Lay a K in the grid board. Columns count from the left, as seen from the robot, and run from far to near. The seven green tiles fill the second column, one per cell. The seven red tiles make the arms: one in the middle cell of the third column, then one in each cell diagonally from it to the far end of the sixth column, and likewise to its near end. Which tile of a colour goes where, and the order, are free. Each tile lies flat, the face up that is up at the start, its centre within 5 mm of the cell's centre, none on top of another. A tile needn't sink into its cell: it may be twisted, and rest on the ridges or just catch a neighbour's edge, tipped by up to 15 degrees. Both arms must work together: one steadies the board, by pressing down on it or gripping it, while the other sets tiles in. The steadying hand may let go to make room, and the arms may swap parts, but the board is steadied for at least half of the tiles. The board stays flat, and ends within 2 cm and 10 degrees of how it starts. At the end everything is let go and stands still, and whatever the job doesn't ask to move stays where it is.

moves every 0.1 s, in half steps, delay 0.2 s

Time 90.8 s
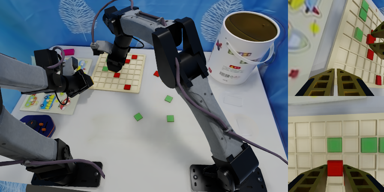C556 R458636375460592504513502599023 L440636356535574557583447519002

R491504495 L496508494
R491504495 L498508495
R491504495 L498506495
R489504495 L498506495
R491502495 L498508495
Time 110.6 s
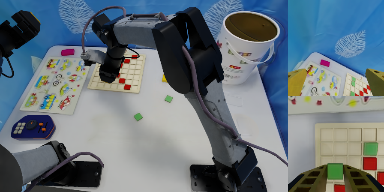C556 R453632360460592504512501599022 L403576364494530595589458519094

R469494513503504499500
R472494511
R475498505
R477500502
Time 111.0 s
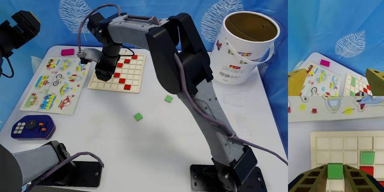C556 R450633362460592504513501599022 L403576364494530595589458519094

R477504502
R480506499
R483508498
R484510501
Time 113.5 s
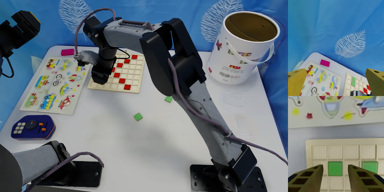C556 R447636362461592505513500599038 L403576364494530595589458519094

R490386511519500516500
R509398491516510517500
R530422468512520515500
R554458442503528508500
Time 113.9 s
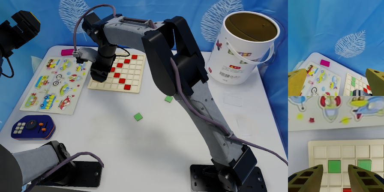C556 R446629364456589511515495599038 L403576364494530595589458519094

R562484430497532505500
R563494429496534503500
R565490430496536503500
R563480433499536506500
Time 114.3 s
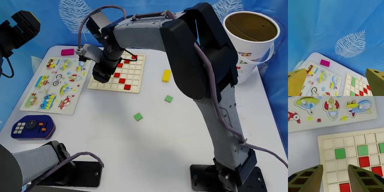C556 R454626355455587518528494596038 L403576364494530595589458519094

R564476436501536507500
R564480436501538507500
R566486437499538506500
R566490435500538504500
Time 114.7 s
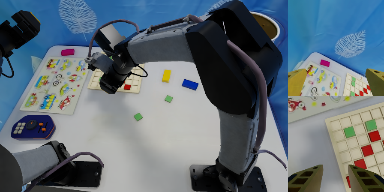C556 R463625345455586526544496590038 L403576364494530595589458519094

R567492438500538504500
R566492439502538505500
R568492440504538506500
R569502443504540506500
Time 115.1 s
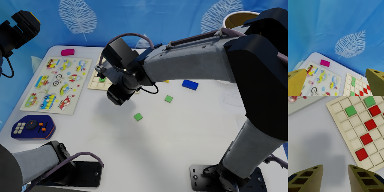C556 R472625334459585532558498581038 L403576364494530595589458519094

R568510445504540506500
R557518457503534504500
R547520470503530504500
R537524480504526504500
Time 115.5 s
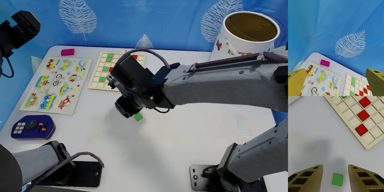C556 R480626324462584539571499571038 L403576364494530595589458519094

R533528483504524502500
R531526487504520502500
R527524491504516502500
R524522492503514499500
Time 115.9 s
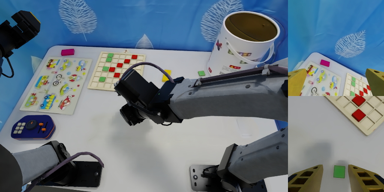C556 R483630322465582544578500563038 L403576364494530595589458519094

R521522493501512498500
R521524495502508496500
R521530493500506496500
R522532491501504494500
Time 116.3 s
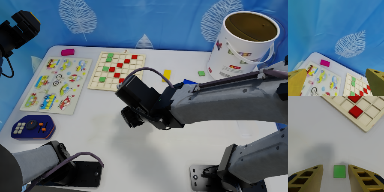C556 R483631322465581547581501559038 L403576364494530595589458519094

R521532490501502494500
R520526492501502494500
R522520491501502494500
R520514492
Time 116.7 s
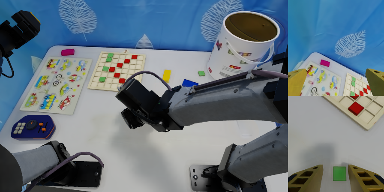C556 R484634322466581547581501558038 L403576364494530595589458519094

R520512492
R520512492
R520512492
R514514494
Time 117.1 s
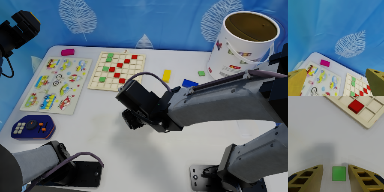C556 R484635322466582547581500558038 L403576364494530595589458519094

R507512499
R503514499
R505514498
R506512496
